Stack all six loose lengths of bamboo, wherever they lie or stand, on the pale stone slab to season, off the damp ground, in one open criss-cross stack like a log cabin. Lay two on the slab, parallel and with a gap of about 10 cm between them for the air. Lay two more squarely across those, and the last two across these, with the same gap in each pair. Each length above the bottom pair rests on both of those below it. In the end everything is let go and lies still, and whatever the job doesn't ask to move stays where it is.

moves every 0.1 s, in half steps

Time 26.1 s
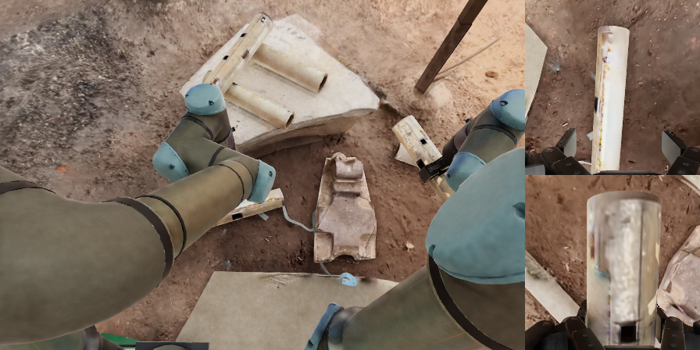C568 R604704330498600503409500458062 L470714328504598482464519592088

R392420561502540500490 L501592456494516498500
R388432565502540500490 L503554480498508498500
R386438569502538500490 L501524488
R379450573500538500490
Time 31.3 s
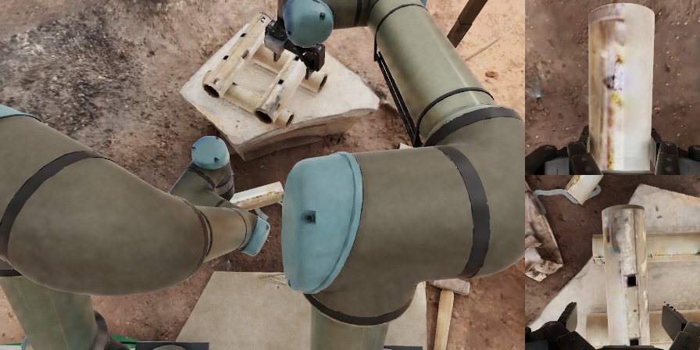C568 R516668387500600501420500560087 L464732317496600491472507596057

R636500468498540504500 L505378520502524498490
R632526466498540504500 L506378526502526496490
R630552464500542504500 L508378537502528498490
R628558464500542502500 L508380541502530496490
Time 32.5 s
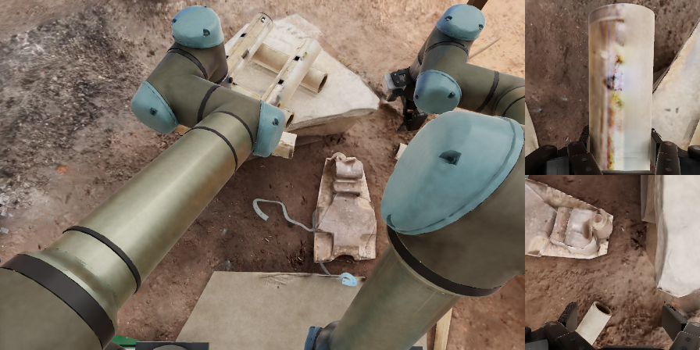C568 R582696369495600501483498599087 L470676346498600497523503597057

R618578463500542504500 L523452614502530498490
R620580463498544504500 L521462618502530498490
R618578463498542504500 L523472618502528496490
R619580461498542504500 L523480618502528496490
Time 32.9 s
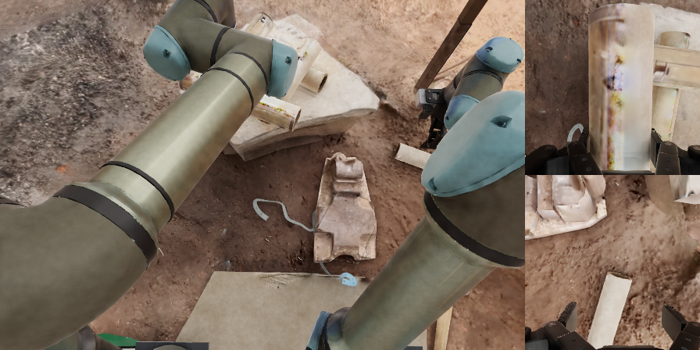C568 R607711362493600502513499599087 L475667369499600499543501590057

R615578461498538504500 L521488608500522498490
R612576463498536504500 L518494595500518500490
R596562470498526502500 L515498575500510500490
R580552477500520502500 L512498565500506498490
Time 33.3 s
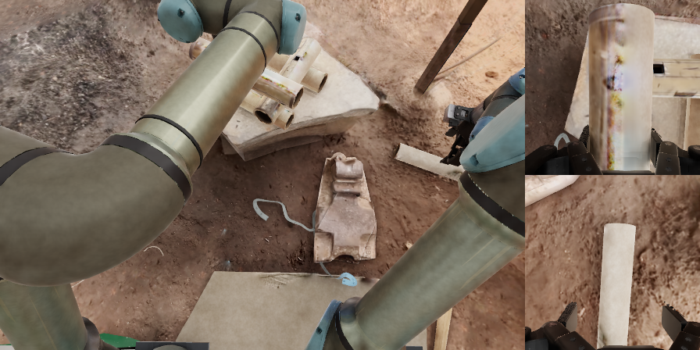C568 R626723356492600503533500594087 L478666386500600500552500585057

R543530487500508500500 L506500536
R520516493 L503502516
R498504498
R498504498
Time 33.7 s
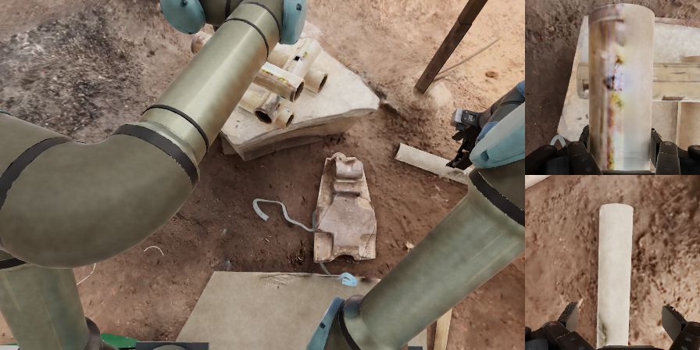C568 R630726355492600504535500594087 L478666389500600500552500585057

R498504498
R498504500
R498504500
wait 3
R496528500498502500500 L500512500
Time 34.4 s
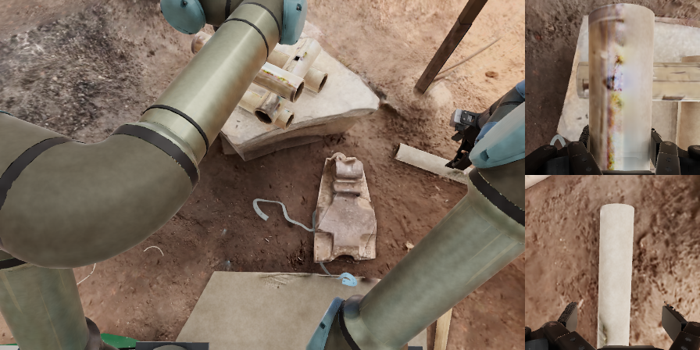C568 R630727355492600503535500594087 L478666389500600500552500585057

R494554498 L500526500
R492582500 L500532500500498498490
R494588500500502500500 L500528500
R492582502 L500520500
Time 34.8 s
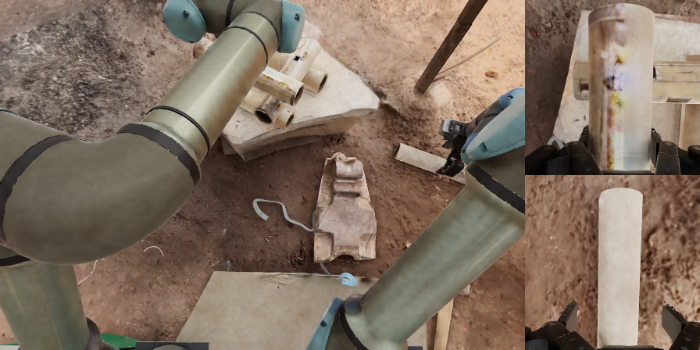C568 R629740354492600503537501593087 L479671389501600500552500585057

R494570502 L500518500
R496552504 L500510500
R496544502
R500518502500500500460 L500500500498500500531
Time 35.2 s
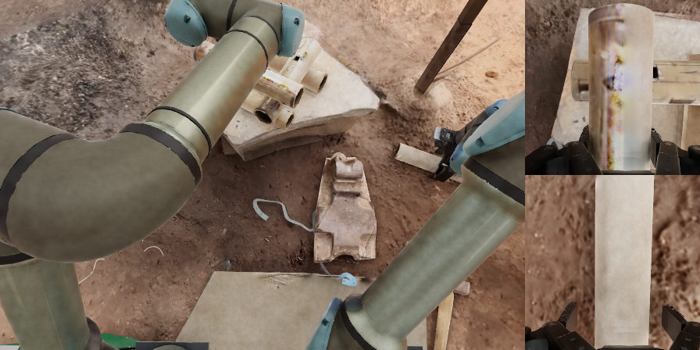C568 R628750355492600503537501593087 L479673389501600500552500585057

R500502500500500500460 L500500500498500500531
R502492500500500500460 L500500500500500500531
R502492502500500498460 L500500500500500500522
R500496500500500500460 L500498500500500500509
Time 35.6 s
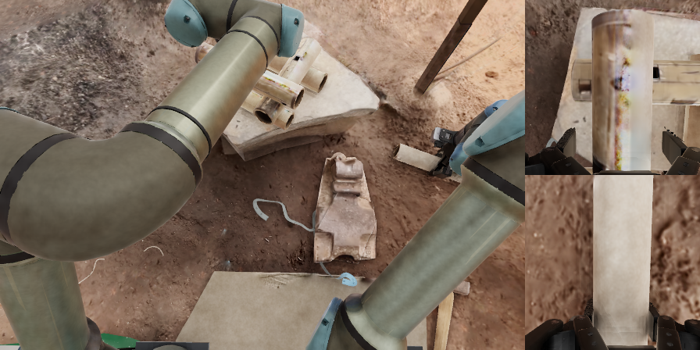C568 R628750355492600502537501593052 L478673389501600499552500586088

R500496500500500500460 L500496500
R500498500500500500460
R502498500500500500460
R502498500
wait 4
R500474502 L496468504
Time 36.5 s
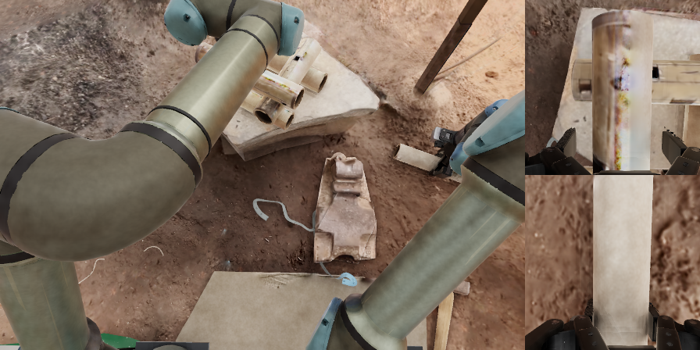C568 R628749355492600502537501593051 L478672389501600499552500586088

R500450502 L490438507
R496414504 L466408502
R488402503 L444402491
R469382514 L410418466
